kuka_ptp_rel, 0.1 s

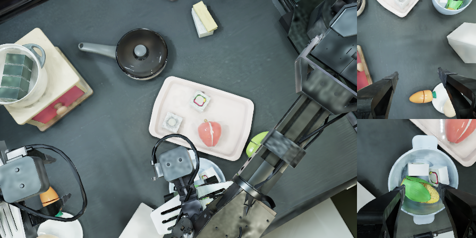R joints 22 41 -30 -12 93 121, -153 -6 81, 29 -15 -95, -14 -98 11, 46. L joints -6 -35 49 2 43 -3, -21 193 179, -4 -53 -84, -100 8 0, 59. Camera -113 7 723, 15 -8 -98, -48 -88 0

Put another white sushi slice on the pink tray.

R: PTP_REL {A1 -0.16, A2 -0.07, A3 1.08, A4 0.04, A5 -1.00, A6 0.14}
R: GRIP(45.4)
